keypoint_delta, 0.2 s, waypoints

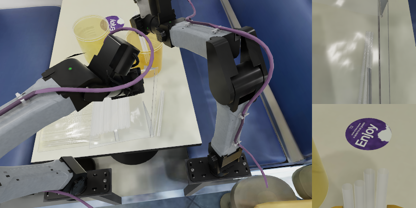R -67 486 633, -53 42 73, 81 2 58, 21. L -60 479 343, 29 77 57, 94 -34 -2, 2. Camera 696, 0 87 50, 100 0 0

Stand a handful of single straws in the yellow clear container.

R500521499502490506494488502 L500500500496502500504499500
